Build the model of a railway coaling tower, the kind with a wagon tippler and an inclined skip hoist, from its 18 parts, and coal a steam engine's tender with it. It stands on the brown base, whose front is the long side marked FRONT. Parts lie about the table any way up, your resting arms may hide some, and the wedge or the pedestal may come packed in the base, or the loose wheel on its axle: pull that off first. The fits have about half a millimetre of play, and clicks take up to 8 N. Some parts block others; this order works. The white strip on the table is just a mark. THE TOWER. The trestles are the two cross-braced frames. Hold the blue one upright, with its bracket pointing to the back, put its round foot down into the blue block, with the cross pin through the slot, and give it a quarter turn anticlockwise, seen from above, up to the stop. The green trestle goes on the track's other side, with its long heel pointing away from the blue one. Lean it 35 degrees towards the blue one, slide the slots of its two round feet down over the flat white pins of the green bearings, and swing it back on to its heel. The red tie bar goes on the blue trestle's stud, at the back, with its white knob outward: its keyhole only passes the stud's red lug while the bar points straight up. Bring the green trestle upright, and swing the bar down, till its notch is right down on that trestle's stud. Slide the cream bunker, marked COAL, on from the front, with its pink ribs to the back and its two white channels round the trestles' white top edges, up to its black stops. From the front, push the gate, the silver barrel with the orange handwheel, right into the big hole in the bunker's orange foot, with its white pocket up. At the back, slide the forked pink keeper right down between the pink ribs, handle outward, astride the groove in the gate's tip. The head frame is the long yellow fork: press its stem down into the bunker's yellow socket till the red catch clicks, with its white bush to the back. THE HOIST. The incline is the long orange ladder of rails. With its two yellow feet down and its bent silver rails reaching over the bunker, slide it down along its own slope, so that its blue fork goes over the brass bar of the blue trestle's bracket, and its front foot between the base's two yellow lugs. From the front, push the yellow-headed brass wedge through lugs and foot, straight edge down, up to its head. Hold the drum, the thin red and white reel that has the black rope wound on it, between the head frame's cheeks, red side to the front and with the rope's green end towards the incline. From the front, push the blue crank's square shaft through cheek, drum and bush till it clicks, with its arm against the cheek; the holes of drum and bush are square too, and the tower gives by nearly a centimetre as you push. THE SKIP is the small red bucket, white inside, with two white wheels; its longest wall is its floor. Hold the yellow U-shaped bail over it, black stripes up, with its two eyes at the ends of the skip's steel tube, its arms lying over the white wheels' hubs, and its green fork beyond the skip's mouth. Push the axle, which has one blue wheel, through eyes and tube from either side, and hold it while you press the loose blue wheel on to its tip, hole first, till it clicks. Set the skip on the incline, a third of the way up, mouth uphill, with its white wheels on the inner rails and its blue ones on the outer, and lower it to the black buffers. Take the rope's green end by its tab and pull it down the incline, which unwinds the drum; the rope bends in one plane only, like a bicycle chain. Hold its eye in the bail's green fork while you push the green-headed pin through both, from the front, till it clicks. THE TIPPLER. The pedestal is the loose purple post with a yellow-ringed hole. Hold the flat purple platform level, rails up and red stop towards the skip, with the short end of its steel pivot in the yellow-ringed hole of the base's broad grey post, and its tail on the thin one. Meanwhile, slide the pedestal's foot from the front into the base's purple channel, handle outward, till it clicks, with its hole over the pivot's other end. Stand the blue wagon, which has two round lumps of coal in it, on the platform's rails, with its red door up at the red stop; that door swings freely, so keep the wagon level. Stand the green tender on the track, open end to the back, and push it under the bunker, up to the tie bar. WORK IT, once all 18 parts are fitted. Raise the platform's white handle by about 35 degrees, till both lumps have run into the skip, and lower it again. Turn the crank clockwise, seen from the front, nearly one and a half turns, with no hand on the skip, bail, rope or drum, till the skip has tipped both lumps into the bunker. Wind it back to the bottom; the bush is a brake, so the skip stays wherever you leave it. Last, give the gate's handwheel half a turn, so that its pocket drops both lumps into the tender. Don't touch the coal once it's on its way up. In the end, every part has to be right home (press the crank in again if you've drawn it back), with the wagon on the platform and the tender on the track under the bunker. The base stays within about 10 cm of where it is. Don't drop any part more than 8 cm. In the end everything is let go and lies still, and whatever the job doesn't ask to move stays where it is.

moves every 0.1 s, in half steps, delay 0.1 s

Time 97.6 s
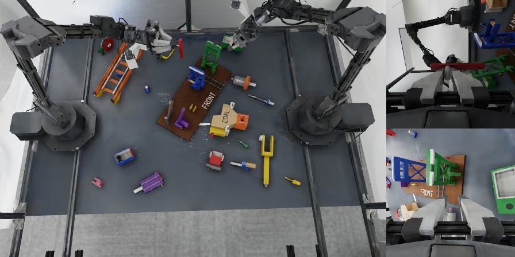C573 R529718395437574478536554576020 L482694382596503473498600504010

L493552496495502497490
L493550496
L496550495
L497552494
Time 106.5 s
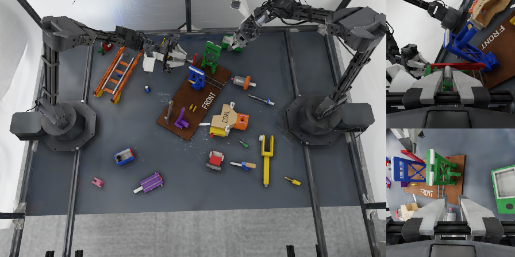C573 R529718395437574478536554576020 L493718383594513470473583451011

L506506510484500512490
L509508509482502513490
L508508511482502511490
L507506508483502509490
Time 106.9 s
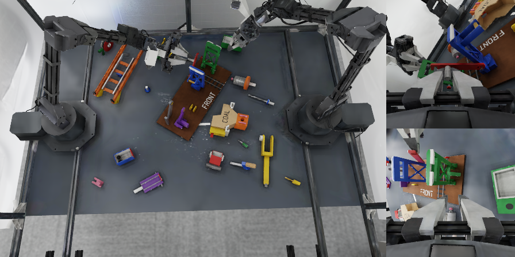C573 R529718395437574478536554576020 L494719384593516468467574441011

L505506507484502512490
L506504506492502507490
L503500504
L503498502
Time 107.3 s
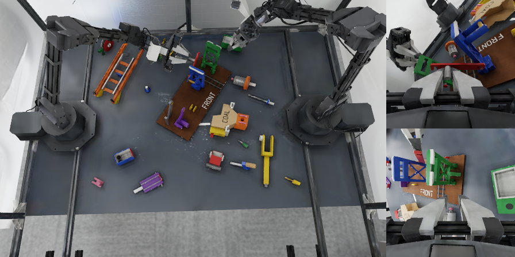C573 R529718395437574478536554576020 L495720385593518467464568436011

hold
hold
hold
hold
hold
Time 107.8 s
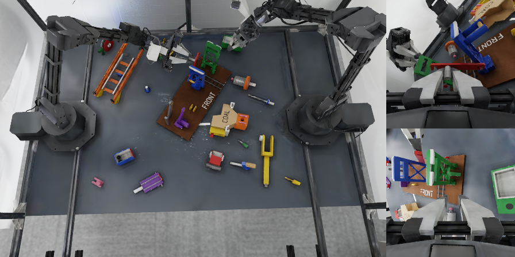C573 R529718395437574478536554576020 L495720385592518466463568437011

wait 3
R500476500
R502452501
R493434496511502492515
R489430491521506487515
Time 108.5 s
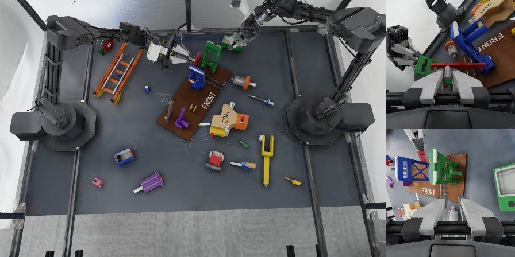C573 R530714395438576478539553575026 L495720385592518466463568437010

R478436486531506485509
R473444483536506486500
R470446488537508491500
R470448488540508495500
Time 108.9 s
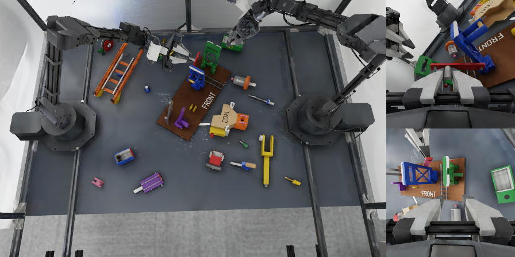C573 R526705393446584495548535580034 L495720385592518466463568437010

R474472493528504499500
R480494495515500502500
R487508499506500501500
R490512501
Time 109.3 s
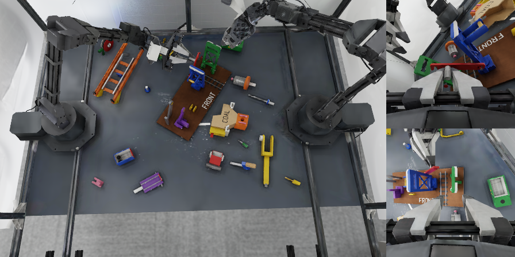C573 R522702392446584507550526583034 L495720385592518466463568437010

R488516500
R488522498
R487520495
R490514497
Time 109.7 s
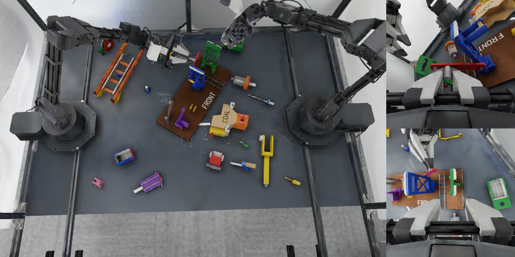C573 R521704393446584508550525583034 L495720385592518466463568437010

R493508496
R495506497
R497508496
R495506497
R495504497
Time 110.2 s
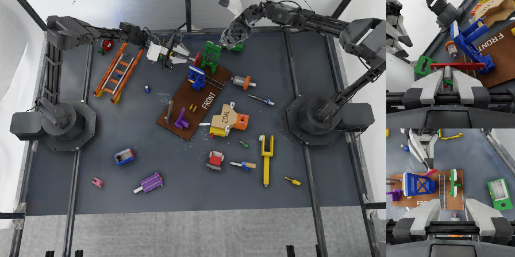C573 R520704393446584507550525583034 L495720385592518466463568437010

R498504499
hold
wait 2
R496510503
R493520505
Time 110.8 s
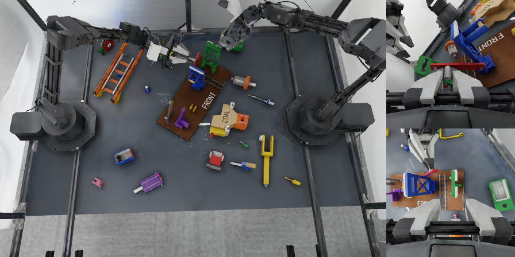C573 R520705393446584507550525583034 L495720385592518466463568437010

R486528504497500501500
R485528503
R486524501
R487516499
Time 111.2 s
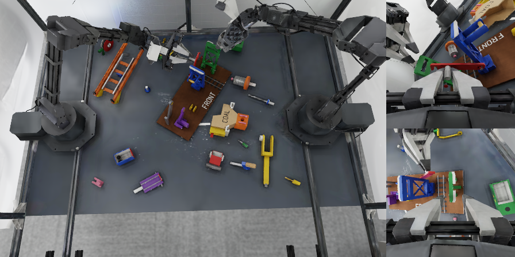C573 R518710393446584507551527582034 L495720385592518466463568437010

R488512500
R488512500
R488510500
R488506500
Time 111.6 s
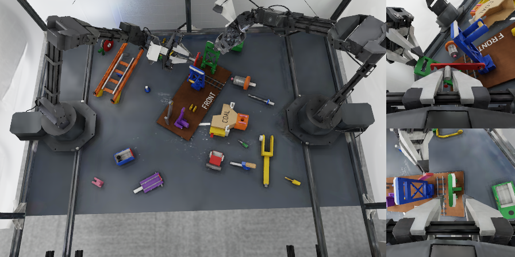C573 R517713393446584506551527582034 L495720385592518466463568437010

R488506500
R490500501
R494496503
R496494503
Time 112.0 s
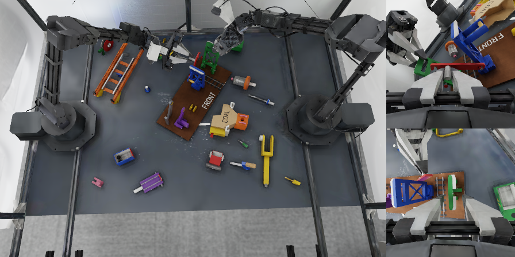C573 R516715393446584506551527582034 L495720385592518466463568437010

R495494504
R496492503
R496494503
R496494503
R496494503
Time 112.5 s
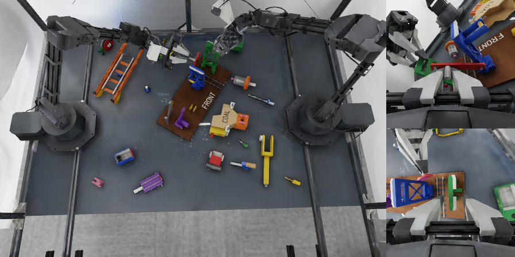C573 R516715393446584506550527582034 L495720385592518466463568437010

R497494501
hold
hold
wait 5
R500500500499500502480
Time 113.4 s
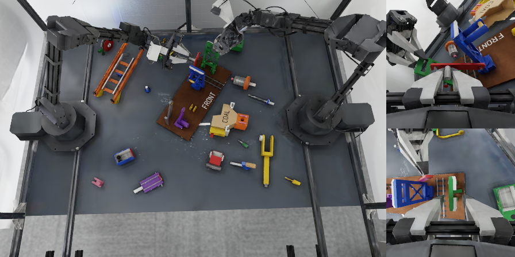C573 R515714394446584506550526582034 L495720385592518466463568437010

R498500499499500502480
R500500500500500500489
hold
hold
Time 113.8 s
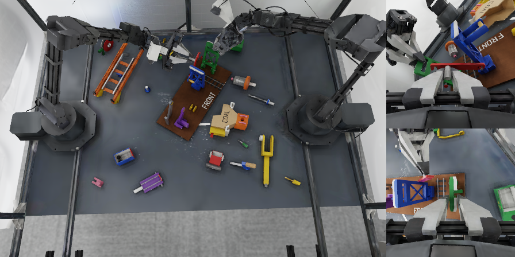C573 R515714393445584506550527583015 L495720385592518466463568437010

hold
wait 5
R497498496505500498500
R495498493510500494500
R490496481518500489500
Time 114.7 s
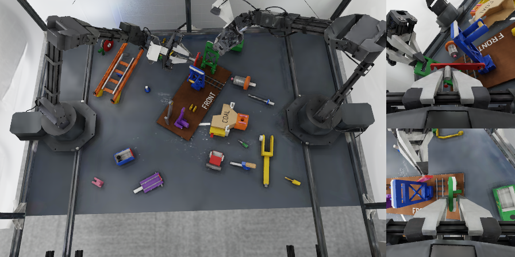C573 R515714394447584508551524583015 L495720385592518466463568437010

R488494477521500487500
R490496481517498491500
R494500485517496491500
R500500488517498491500
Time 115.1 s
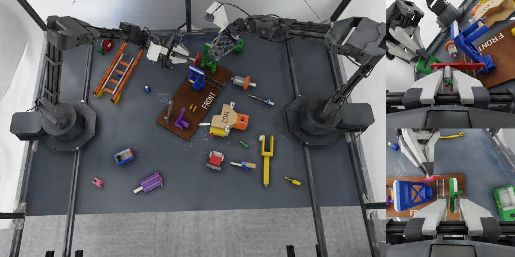C573 R512713391452586517552512584015 L495720385592518466463568437010

R499498486517500491500
R497500485511498492500
R499502486512498491500
R500504488513500489500
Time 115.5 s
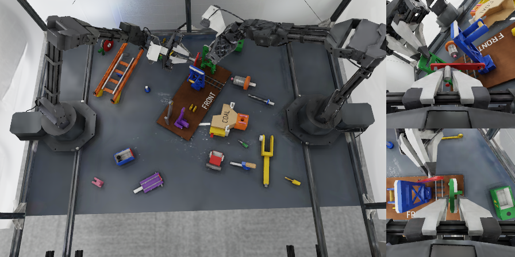C573 R511713389456587524553503585015 L495720385592518466463568437010

R500502488511498492500
R500500491505496496500
R504502497
R504502500
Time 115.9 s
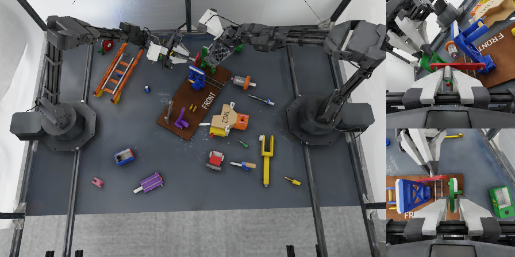C573 R511713388459587527552498585015 L495720385592518466463568437010

R504500500
R504502500
R504502500
hold
hold
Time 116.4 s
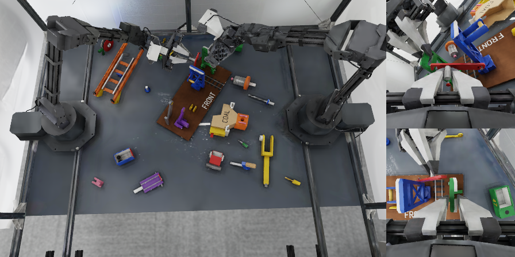C573 R511713388459587527552498585015 L495720385592518466463568437010

R504504500
R504504500
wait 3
L501504503493500505490
L502506505483498509490
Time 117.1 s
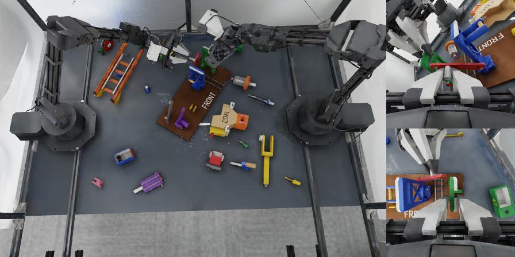C573 R511713387459587527552498586015 L495720385592518466463567436010

L503510506480500512490
L502512508482500513490
L504510509482500513490
L504508509482500513490
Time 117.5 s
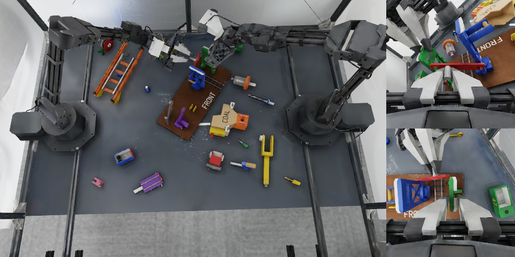C573 R511713388459587527552498585015 L496722386591521464459556428010

L502512508479500513490
L503514506477500512490
L502508505484500507490
L503508504486502508490
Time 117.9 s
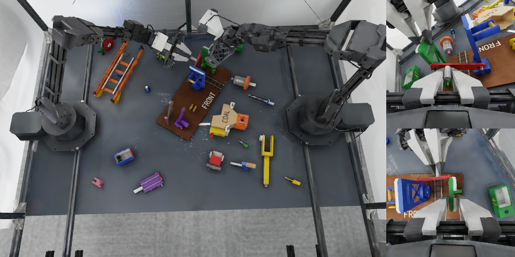C573 R511713388459587527552498585015 L496725387589523462455543421010

L503512504482502513490
L501508503486502508490
L501508503486502508490
L503510504481502510490
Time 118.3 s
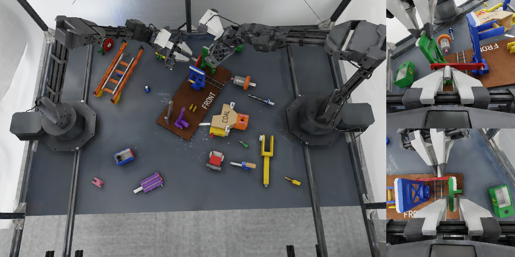C573 R511713388459587527552498585015 L497726388588524459453532418010

L501510503486502508490
L501502503494502503490
hold
hold
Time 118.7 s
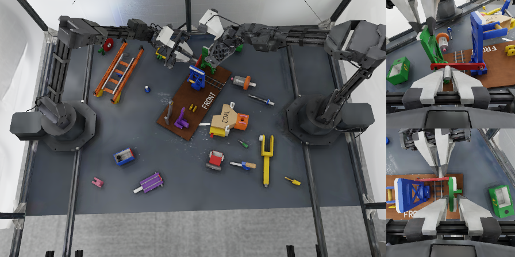C573 R511713388459587527552498585015 L497728388587524456451524416010

hold
hold
L500500500496500503490
L499502502493500505490
L500504500492500507490
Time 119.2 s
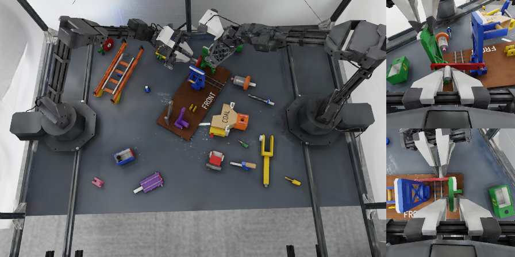C573 R511713388459587527552498585015 L497728388586525456450522416011

L500506500490500506490
L500506500490500506490
L499506502489500508490
L499506502489500508490
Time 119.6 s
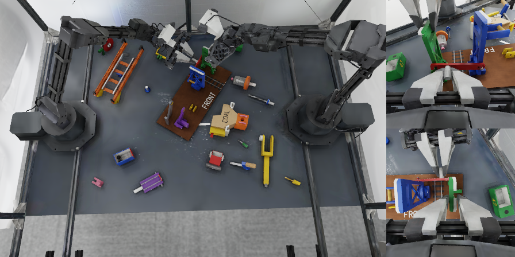C573 R511713388459587527552498585015 L497729388585526454450514415010

L499506502490500506490
L502506501490500506490
L500506500489502508490
L500508500489502508490
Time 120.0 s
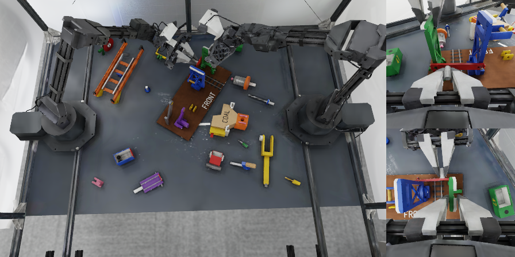C573 R511713388459587527552498585015 L497731388584526452449506414010

L500506500490500506490
L499506502490500506490
L500506500489500508490
L502504501494500503490
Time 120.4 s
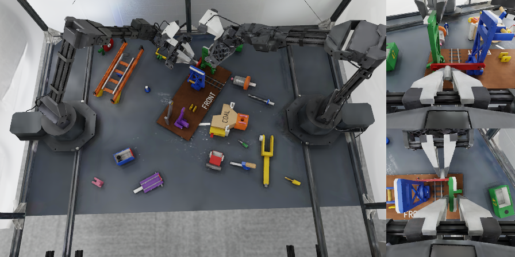C573 R511713388459587527552498585015 L497732388583526450449499414011

hold
hold
hold
hold
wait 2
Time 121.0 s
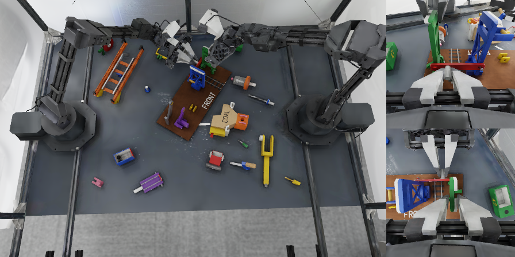C573 R511713388459587527552498585015 L497732388583526450449498414010

hold
L498500503
L497496505
L497498505
L498498503
hold
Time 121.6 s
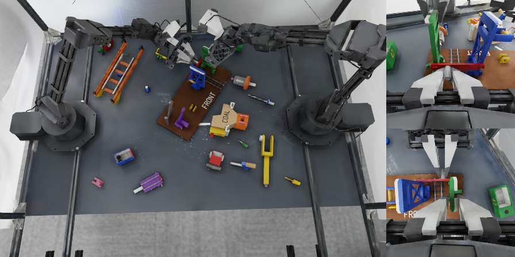C573 R511713388459587527552498585015 L497732388582526450449497414010

L499496502
hold
L499498502501500498514
L499498502501500498509
L499498502501500498506
hold
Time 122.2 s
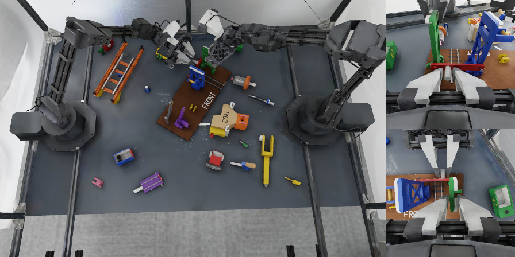C573 R511713388459587527552498585015 L497732388582526450449497414019

hold
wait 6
R500498500502502501527
R500498500502500501527
R500500500500500500516
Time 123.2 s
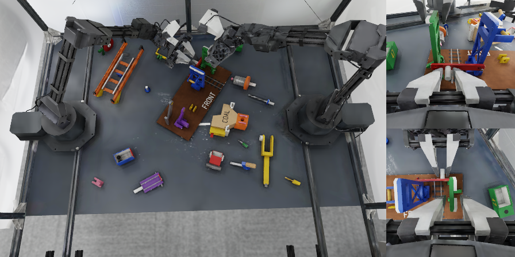C573 R511713388459587528552497585040 L497731388583526450449497414019

hold
hold
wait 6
R508478493 L487496507
R518456487 L476492514
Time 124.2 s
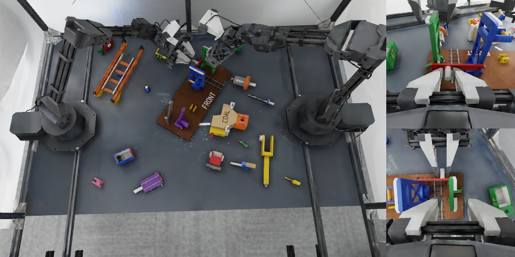C573 R512712388459587528552498585042 L497731388582526450449497414019

R522428473500498500520 L466462529
R518412460500498500520 L462430539
R514440439500494500511 L478404531
R507472426500492500500 L492400518
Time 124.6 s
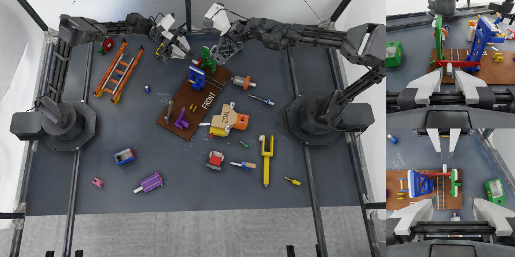C573 R516699382459587528551497586062 L491724394583526450449495414019

R508502420498492499500 L506398510
R507512442497496496500 L509424505
R513518443497494496500 L508422502505502496500
R519522437499494497500 L508414502
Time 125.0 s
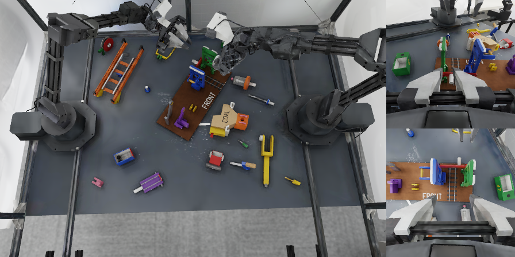C573 R517699370458587525548498588062 L491713395583525450449495414019

R521526425499492497500 L508400502
R513520443499494497500 L508420502506502497500
R519524446499492497500 L504420500506500497500
R527530444499494497500 L504412497
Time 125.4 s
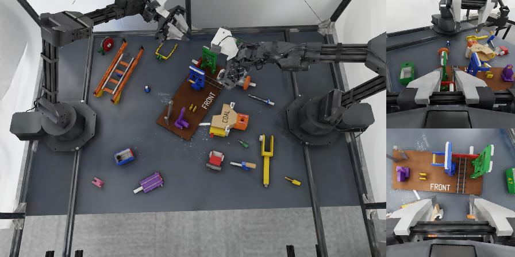C573 R520701359457587523544498590062 L491701396583525450449495414019

R532532431499492497500 L504398497506500497500
R522526448499492497500 L504420497506500497500
R526528450499492497500 L504420497507498495500
R534536448499492497500 L504412497508494493500
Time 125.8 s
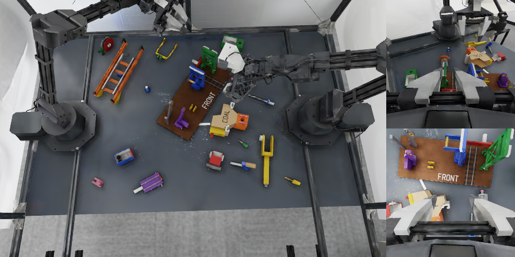C573 R525704349456587521540498592062 L491689396583525451450496414019

R540538437499490497500 L504398497509492491500
R529532452499490497500 L505418498508494493500
R533532457501490498500 L507420504510490490500
R542540454499490497500 L509414508511484485500
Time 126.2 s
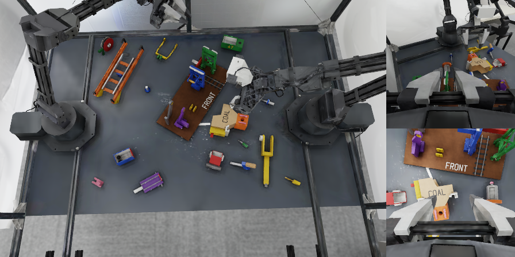C573 R531708340454587518535499594062 L491677396586524455453501412019

R550544443499488497500 L510400510512480482500
R535534462499492497500 L509424505508486486500
R536538465499490497500 L508438507507484488500
R547546465500490496500 L509440512508482486500
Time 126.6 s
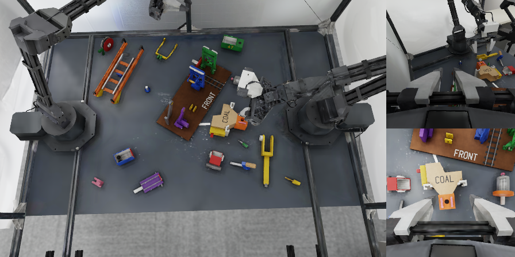C573 R538712333451586515530500596062 L492665398592519465463510408019

R558554454500486496500 L509430512510478483500
R541542468500488496500 L507448504508484486500
R512548486502492497500 L506444510508480486500
R493562501 L504430521511472481500
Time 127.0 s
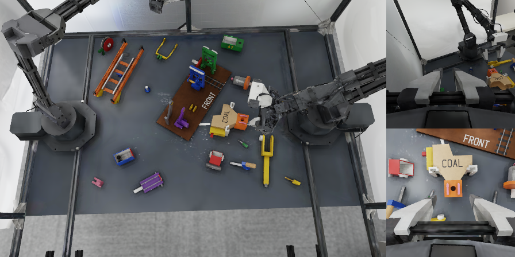C573 R544717326449585511523501597062 L493657402596513477475517405019

R493554501501498494500 L498418529513464477500
R501536503502498492500 L493416528513462477500
R504522505502502492500 L485420531509460480500
R508520507502502492500 L481422530508460482500
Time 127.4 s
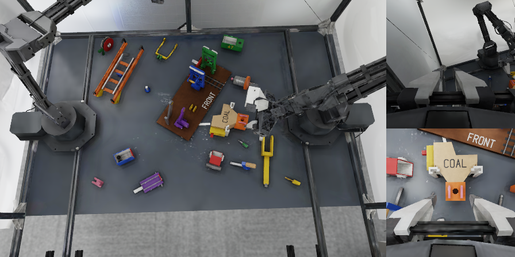C573 R542722326449585510521501598062 L491643408600501500500527404019

R508518507501502494500 L472428530507458483500
R506518506501502494500 L467430530507458483500
R504514505 L457438531503458486500
R503508502 L452440528501458487500
